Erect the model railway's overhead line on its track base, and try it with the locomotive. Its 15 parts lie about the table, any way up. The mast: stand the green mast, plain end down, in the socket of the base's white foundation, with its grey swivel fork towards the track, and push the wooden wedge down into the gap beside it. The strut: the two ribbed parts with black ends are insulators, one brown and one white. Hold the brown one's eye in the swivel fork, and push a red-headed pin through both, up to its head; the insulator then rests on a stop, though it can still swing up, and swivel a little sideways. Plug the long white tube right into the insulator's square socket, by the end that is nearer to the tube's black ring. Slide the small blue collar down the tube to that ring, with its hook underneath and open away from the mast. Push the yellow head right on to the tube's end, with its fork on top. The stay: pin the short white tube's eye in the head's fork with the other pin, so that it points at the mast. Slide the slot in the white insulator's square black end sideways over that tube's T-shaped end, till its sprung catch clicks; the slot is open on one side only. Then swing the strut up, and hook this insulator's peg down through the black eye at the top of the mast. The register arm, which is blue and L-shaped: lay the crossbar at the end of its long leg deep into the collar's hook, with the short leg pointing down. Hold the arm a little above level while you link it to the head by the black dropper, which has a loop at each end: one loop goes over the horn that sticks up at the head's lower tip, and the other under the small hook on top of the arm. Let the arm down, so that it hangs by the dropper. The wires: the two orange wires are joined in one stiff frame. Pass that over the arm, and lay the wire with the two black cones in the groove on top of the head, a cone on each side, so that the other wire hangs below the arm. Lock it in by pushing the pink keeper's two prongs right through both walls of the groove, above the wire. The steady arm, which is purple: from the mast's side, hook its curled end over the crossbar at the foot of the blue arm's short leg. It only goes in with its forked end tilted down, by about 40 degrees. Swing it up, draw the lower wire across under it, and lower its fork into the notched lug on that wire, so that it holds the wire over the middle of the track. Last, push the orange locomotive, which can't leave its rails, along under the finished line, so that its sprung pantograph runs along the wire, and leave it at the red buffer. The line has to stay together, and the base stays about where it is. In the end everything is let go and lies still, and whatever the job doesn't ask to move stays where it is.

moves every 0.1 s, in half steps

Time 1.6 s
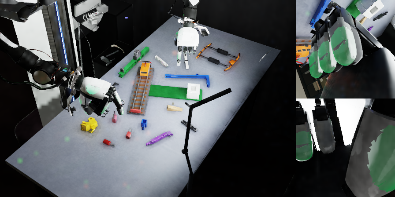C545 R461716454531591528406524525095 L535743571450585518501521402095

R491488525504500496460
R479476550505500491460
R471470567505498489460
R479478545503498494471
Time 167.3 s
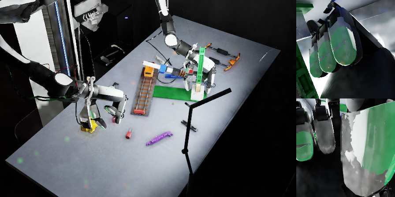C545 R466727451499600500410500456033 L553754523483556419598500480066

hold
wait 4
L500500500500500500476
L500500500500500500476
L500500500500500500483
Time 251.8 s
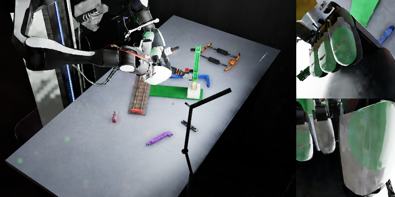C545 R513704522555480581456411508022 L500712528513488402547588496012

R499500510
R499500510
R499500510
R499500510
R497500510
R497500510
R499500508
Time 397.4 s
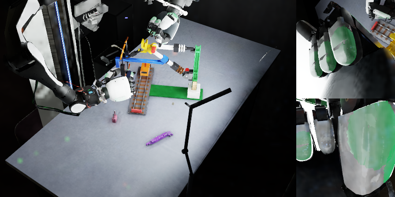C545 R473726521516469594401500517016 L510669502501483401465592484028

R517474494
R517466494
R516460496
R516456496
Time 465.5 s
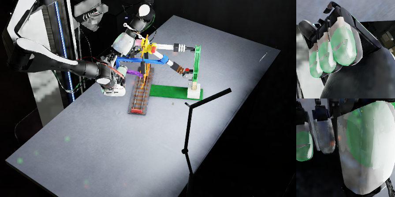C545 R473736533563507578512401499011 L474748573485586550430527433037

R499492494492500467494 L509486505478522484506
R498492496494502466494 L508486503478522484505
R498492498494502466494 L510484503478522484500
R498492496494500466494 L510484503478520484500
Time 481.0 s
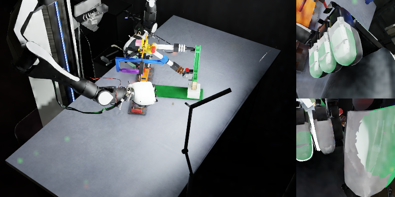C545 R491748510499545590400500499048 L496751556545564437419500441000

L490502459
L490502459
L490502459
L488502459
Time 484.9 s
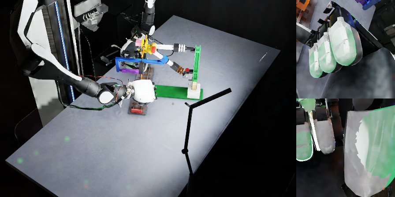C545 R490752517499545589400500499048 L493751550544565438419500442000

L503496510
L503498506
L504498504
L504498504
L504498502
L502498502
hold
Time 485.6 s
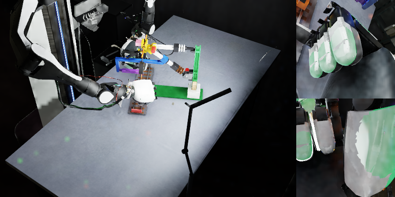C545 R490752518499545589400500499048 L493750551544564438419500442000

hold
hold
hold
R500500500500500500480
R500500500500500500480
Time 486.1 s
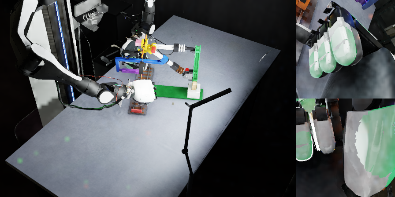C545 R490752518499545589400500499042 L493750551544564438419500442000

R500500500500500500486
R500500500500500500495
hold
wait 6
R498500484 L512490517509488509530
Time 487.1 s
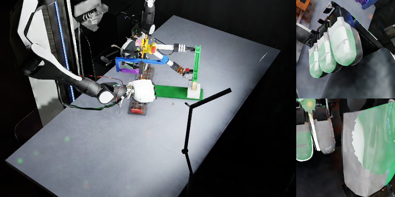C545 R490752518499544590400500499036 L493750552544566439420499441001

R495500470 L526480533518478518530
R496498462 L537472542522472520525
R495500456 L545468543522472516515
R495500456 L547470543522472516510
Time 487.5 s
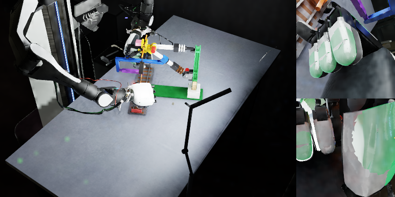C545 R489752512499544590400499499036 L498747559542580457432496427021

R495498456 L549474545520472516507
R495500456 L553476545520470514506
R495500454 L555476544520470514505
R495500454 L555476542518470514505
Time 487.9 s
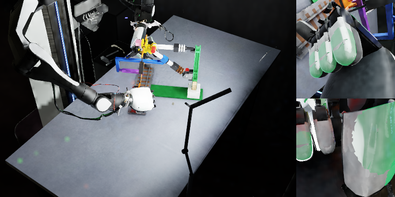C545 R489752506499544590400499499036 L506744567536590476449498414023

R495500454 L557476544515470512500
R495500454 L557476544513468513500
R495500454 L557476544513466513500
R496500464 L557474542511466513500
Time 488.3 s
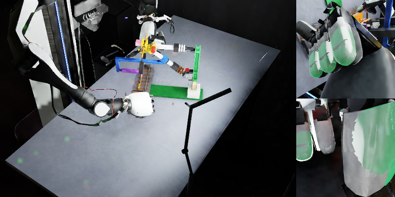C545 R488752499499543590400500499036 L515741575528596492469501405024

R497500474 L557474540509466513500
R498500482 L557472540507464511500
R499500486 L557470540505464510500
R499500488 L554468538503464510500
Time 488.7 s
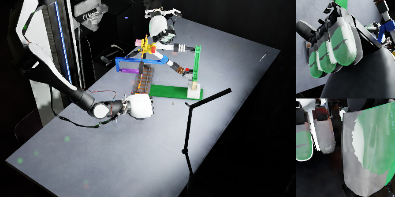C545 R487752497499543590400500499036 L523737582517599501494502400024

R499500490 L552468537501464510500
R499500490 L552468535499464510500
R499500492 L550468535499464508500
R499500492 L535476522500478502500
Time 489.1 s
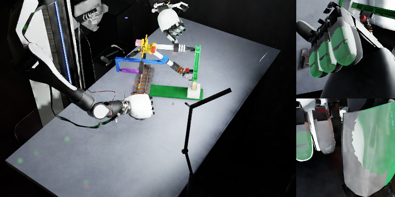C545 R487752497499544590400500499036 L531732588508600503517502402024

R499500494 L528480519500480502500
R499500494 L524482520499478506500
L524484520499478506500
L520486514498486500500
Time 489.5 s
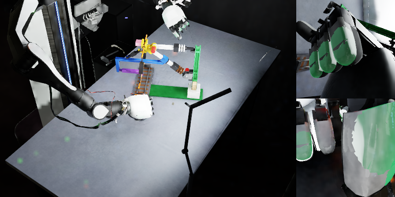C545 R487752496499544590400500499036 L535730591503600502530501405024

L515488512498488500500
L511490513498488502500
L511490511498486502500
L511490511498486502500
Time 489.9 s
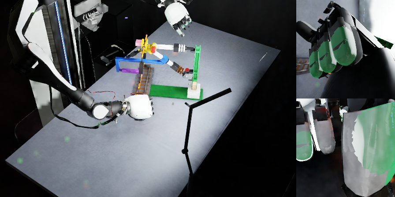C545 R487752496499544590400500499036 L537728593502600501539500408024

L511490511498486502500
L507492511498488502500
L505496508500494500500
hold
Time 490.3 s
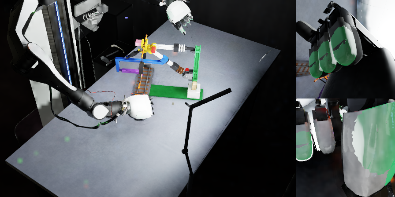C545 R487752496499544590400500499036 L538727595500600500544500410024

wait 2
R500500498
R500500496
R499500494
R499500494
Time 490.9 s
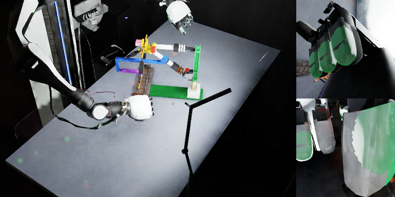C545 R487752496499544590400500499036 L538727595501600500544500410024

hold
hold
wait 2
R499500494
R499500492
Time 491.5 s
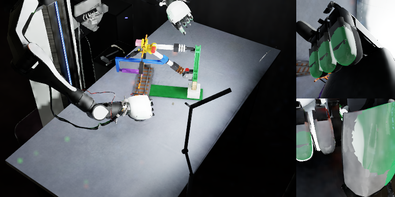C545 R487752496499543590400500499036 L538727595501600500544500410024

R499500492
R499500494
R499500494
R499500494
R499500494
R499500494
R499500494
R499500494
R499500494
R500500496
R500500496
R500500496
R500500496
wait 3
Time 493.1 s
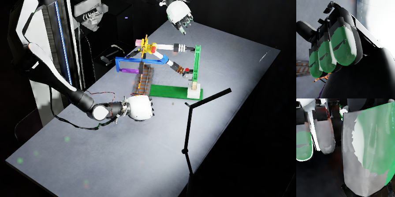C545 R487752495499543590400500499036 L538727595501600500544500410024

R500500498500502500525
R500500496500502500525
R500500498502500500517
R502500520506498501510
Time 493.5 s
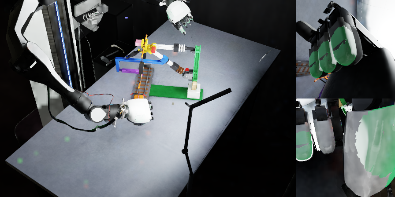C545 R487752490501547588400500501048 L538727595501600500544500410024

R501500530506496499507
R501500528504496500506
R500500516504498500505
R501500506
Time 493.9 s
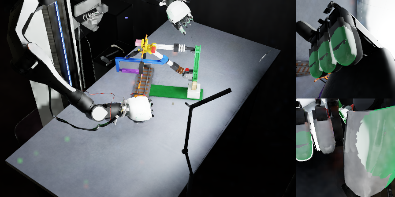C545 R487752494499545589400500499050 L538727595501600500544500410024

hold
hold
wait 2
R500482486
R501464474
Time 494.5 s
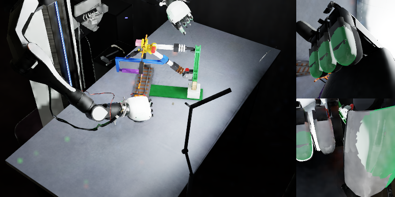C545 R486751494498543590400499499050 L538727595501600500544500410024

R496444440490498497500
R491428416481496492500
R478438410471494489500
R471454415466494487500
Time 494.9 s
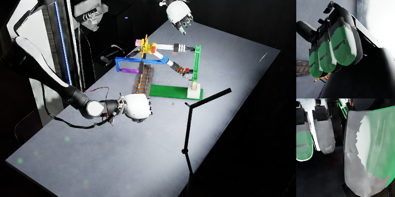C545 R484741481497556583400504494050 L538727595501600500544500410024

R474472444477496492500
R472478449477494492500
R466480443469490491500
R473482459479494494500
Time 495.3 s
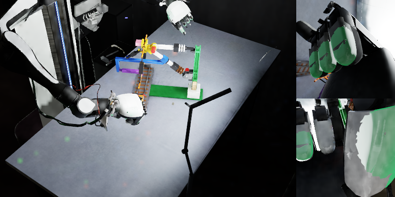C545 R479738471496569572401507487050 L538727595501600500544500410024

R473478453477494494500
R466480445469490491500
R460478442465488492500
R455478436465490492500
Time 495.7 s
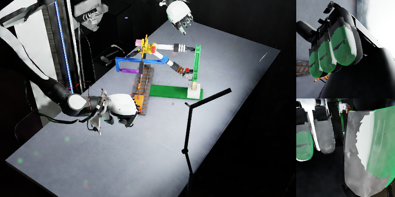C545 R473735461495583555403509478050 L538727595501600500544500410024

R455482434463488492500
R451484437465488494500
R451486439465488494500
R451484439463488494500
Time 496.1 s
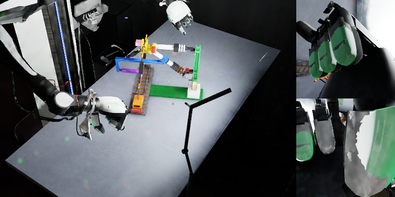C545 R466732449497595532406508467050 L538727595501600500544500410024

R468488461478494498500
R472488467482496498500
R474488465479492496500
R470490465480492498500
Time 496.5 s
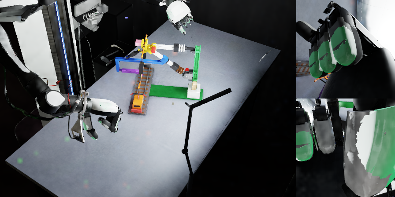C545 R461731442498599517408505461050 L538727595501600500544500410024

R479490474488496497500
R484492480490498499500
R486492483490496499500
R488490483488496497500
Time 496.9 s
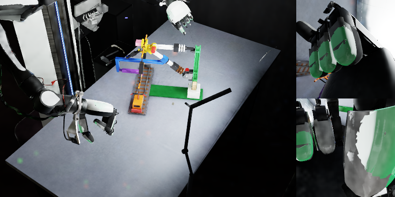C545 R458729438499600509409503458050 L538727595501600500544500410024

R488492483490496499500
R489494487492498499500
R491494487492498499500
R488494485492498499500
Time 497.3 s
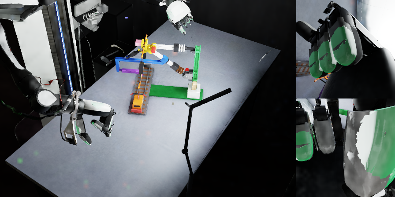C545 R457728436500600503410502456050 L538727595501600500544500410024

R490492485492498499500
R491496493
R496496496
hold
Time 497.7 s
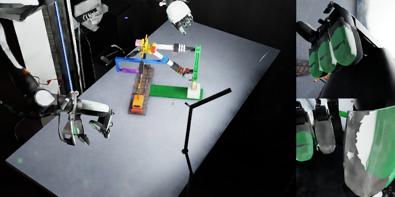C545 R456727434500600500410501456050 L538727595501600500544500410024

hold
hold
hold
hold
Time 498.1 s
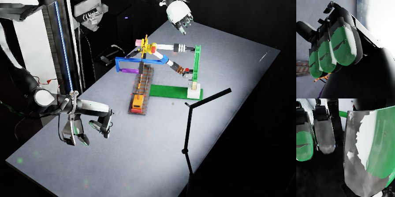C545 R455727434500600500410501456050 L538727595501600500544500410024

hold
hold
hold
hold
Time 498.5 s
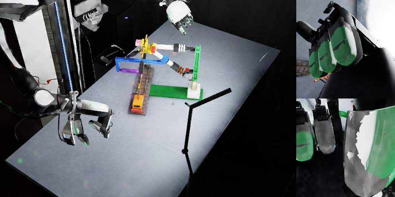C545 R455727434500600500410501456050 L538727595501600500544500410024

hold
hold
hold
hold
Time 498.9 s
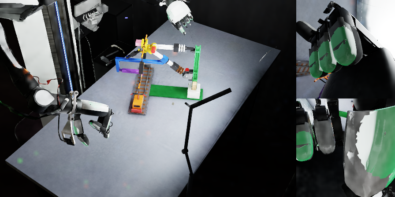C545 R455727434500600500410500456050 L538727595501600500544500410024

done
